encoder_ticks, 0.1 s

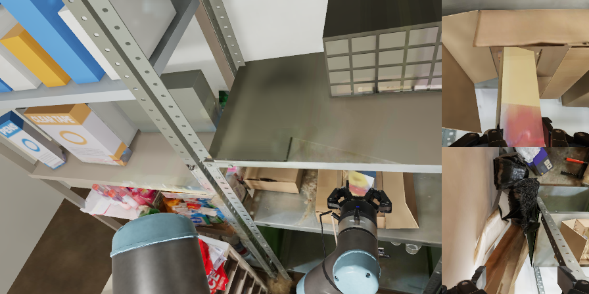R joints 45 -127 111 -94 -70 -42, 372 -360 428, 47 1 -88, -1 100 1, 87. L joints 31 -68 129 -194 -42 -38, 566 9 171, 88 0 -48, 0 100 0, 47. Camera 140 -3 929, 54 43 -73, 24 -90 -35
2560,604,3311,975,1253,1575,87,2403,1277,3512,-161,1575,1613,47

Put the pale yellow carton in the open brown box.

2560,604,3311,975,1253,1575,87,2414,1293,3504,-153,1553,1607,7
